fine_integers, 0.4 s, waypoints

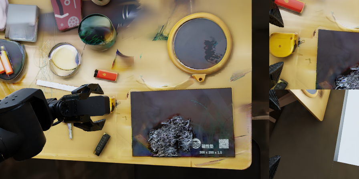R 366 -424 168, 75 35 -56, 41 -91 -1, 95. L 283 277 10, 2 -24 -97, -100 -9 0, 78. Camera 300 -2 863, 4 21 -98, 1 -98 -21
36614,-42448,16760,-25487,-5431,-13398,9460,28312,27682,976,21913,-20009,2658,7789

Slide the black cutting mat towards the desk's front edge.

30018,-39263,15865,-24586,-6859,-12693,9460,28465,26963,4900,22405,-19493,2778,8058
